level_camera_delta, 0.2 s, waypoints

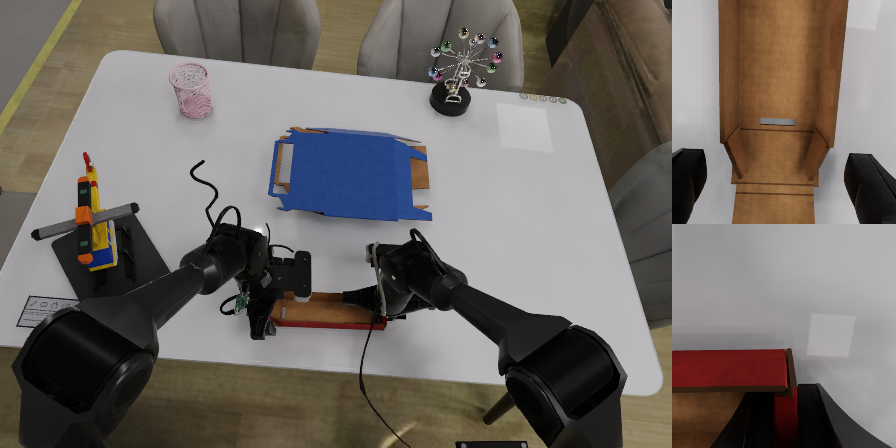R 156 794 281, 1 100 0, 100 -1 -2, 9. L -48 776 285, 17 98 -1, -2 -1 -100, 74. Camera 814, 8 86 51, 100 -9 0

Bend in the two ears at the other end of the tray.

R500500500500500500494 L501500501501499500493
